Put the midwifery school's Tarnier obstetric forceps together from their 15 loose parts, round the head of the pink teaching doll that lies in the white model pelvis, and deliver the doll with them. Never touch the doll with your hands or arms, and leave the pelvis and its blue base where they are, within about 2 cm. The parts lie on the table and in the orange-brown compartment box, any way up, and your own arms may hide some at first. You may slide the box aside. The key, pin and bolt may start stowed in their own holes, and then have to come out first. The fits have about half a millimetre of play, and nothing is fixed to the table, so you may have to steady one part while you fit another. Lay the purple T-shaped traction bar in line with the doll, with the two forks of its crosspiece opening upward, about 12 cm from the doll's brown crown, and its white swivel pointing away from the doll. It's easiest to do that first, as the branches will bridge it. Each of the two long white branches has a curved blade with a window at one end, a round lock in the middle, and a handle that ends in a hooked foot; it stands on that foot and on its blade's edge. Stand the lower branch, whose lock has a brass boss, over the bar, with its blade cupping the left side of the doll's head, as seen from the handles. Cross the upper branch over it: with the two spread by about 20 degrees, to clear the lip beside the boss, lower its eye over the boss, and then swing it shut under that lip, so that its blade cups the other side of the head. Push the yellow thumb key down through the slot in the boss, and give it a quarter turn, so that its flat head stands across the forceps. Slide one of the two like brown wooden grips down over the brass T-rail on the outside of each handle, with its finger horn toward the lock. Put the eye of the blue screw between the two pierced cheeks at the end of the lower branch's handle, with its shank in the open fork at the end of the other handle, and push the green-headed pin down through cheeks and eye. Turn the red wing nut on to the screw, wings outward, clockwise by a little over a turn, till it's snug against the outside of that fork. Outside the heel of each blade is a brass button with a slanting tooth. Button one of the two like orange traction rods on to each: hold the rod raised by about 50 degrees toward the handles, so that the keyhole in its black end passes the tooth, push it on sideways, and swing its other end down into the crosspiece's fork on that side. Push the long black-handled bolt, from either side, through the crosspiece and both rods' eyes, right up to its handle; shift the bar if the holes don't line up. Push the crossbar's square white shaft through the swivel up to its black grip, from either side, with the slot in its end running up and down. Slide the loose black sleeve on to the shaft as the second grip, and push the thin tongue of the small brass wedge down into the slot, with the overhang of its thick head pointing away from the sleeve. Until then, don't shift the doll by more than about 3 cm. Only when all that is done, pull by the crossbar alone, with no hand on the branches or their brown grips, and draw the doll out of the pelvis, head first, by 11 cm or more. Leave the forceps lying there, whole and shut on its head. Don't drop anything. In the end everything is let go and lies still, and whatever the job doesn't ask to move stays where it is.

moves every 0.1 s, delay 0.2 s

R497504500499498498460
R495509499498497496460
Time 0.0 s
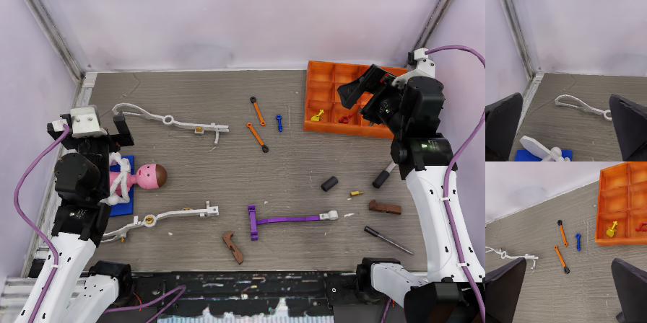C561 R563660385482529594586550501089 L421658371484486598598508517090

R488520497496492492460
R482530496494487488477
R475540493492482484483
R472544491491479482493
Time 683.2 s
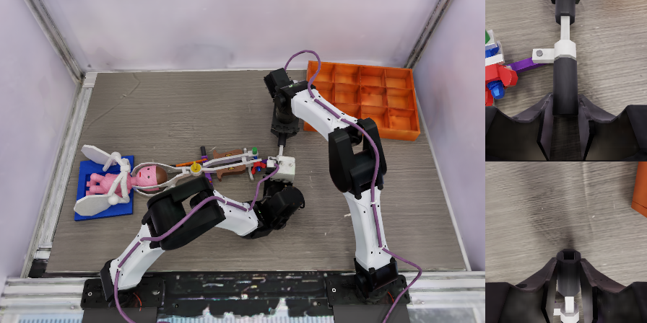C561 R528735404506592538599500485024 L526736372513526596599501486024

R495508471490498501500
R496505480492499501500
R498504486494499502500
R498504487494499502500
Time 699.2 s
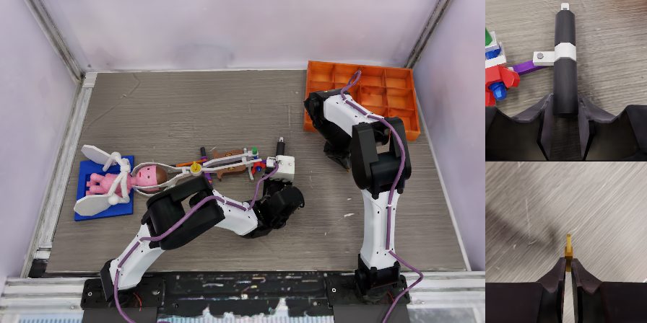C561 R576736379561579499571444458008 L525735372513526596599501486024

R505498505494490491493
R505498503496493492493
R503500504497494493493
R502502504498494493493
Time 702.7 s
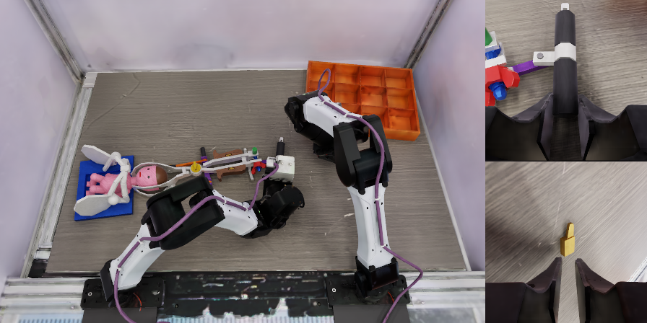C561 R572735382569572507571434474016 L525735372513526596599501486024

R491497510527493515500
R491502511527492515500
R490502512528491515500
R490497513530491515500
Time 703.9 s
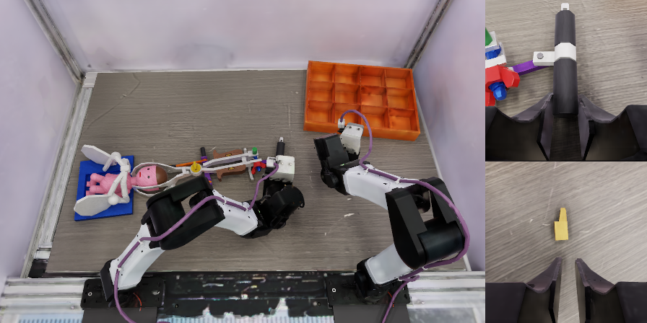C561 R573732373543562565590480461016 L525735372513526596599501486024

R493486512521494507500
R491491516516495506500
R493500511512496505500
R496505506508497504500
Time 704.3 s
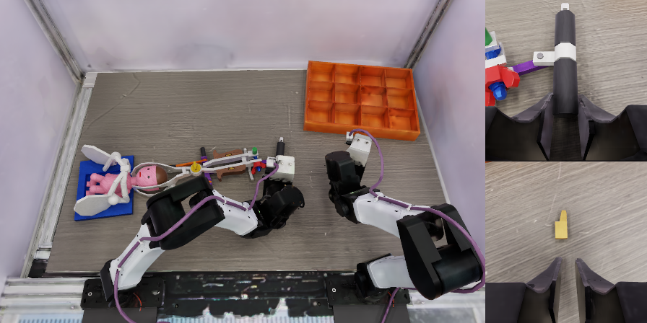C561 R573729372536550579593493463016 L525735372513526596599501486024

R496504506507497503500
R496502506508497504500
R496503505507497503500
R497503504507497503500
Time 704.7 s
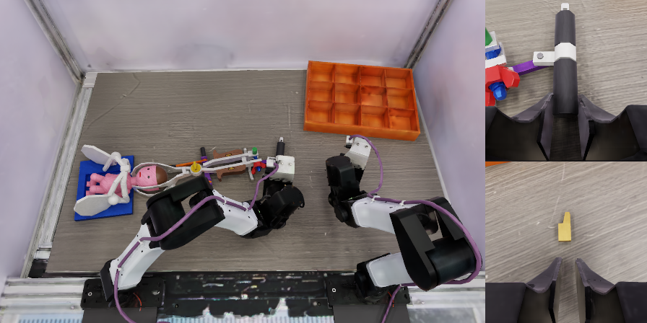C561 R572732372535547581593495463016 L525735372513526596599501486024

R496499505506497503500
R496496506506497503500
R496494506506497503500
R496495505505497503500
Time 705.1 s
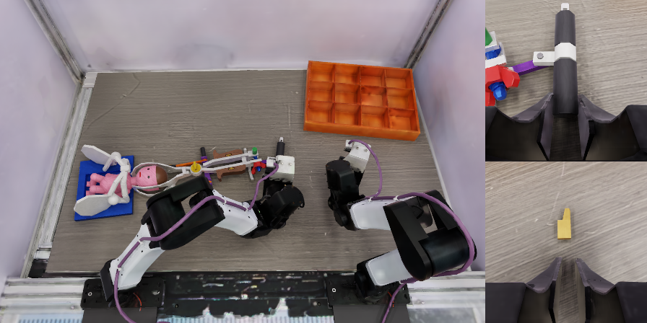C561 R573734372534545582593496463016 L525735372513526596599501486024

R497497503504497503500
R497498502503497503500
R497498502503497502500
R498497503502498502500
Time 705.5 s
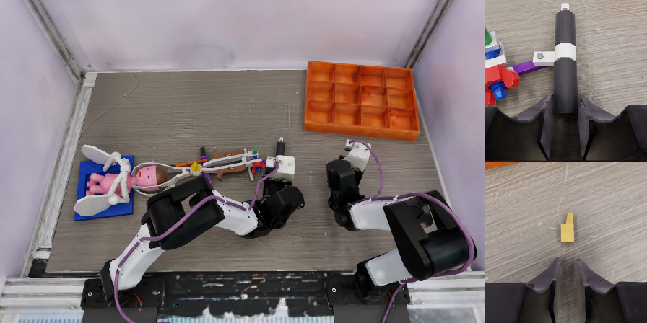C561 R572733373533544584593498464016 L525735372513526596599501486024

R499497503
R501498502
R501498501
hold
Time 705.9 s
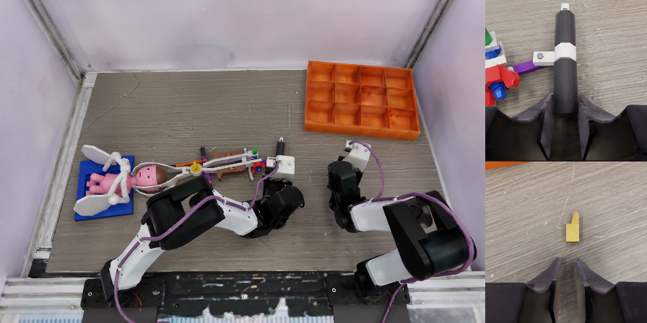C561 R571733373530543585594500467016 L525735372513526596599501486024

hold
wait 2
R504502506501501500511
R507504511501501500511
R508506515501501500508
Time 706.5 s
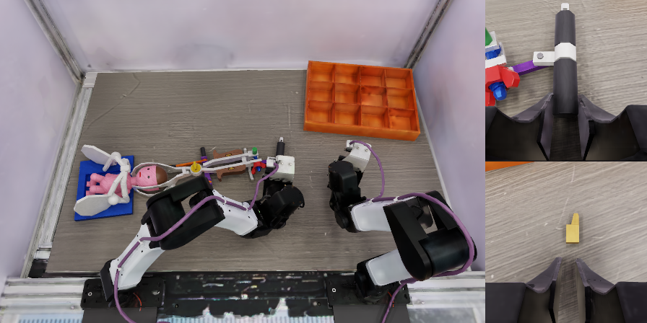C561 R571733373530543585594500467018 L525735372513526596599501486024

R505506516
R500500516
R499498516503498501500
R499498515503498501500
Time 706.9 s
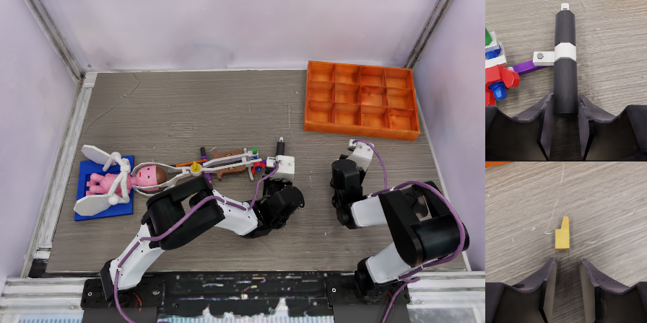C561 R575736376532544584594499465026 L525735372513526596599501486024

R499501515
R499502514
R499501513
R499499511
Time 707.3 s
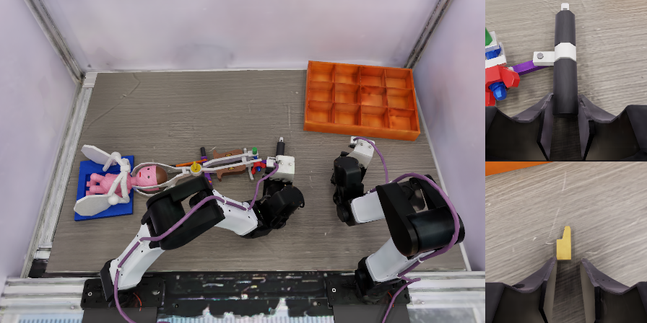C561 R575737378531543584594500465026 L525735372513526596599501486024

R498499508
R497499507
R497499506
R498499506
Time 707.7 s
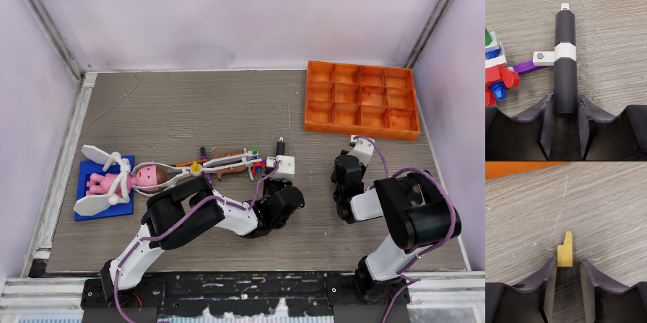C561 R575737379531543585594500466026 L525735372513526596599501486024

R498499506
R498499505
R499499503
hold
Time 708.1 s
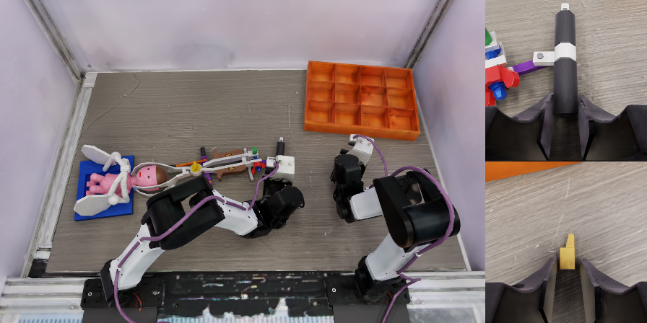C561 R575737381530542585594501466026 L525735372513526596599501486024

hold
R500500500500500500474
R500501500499500500474
R500501500499501500484
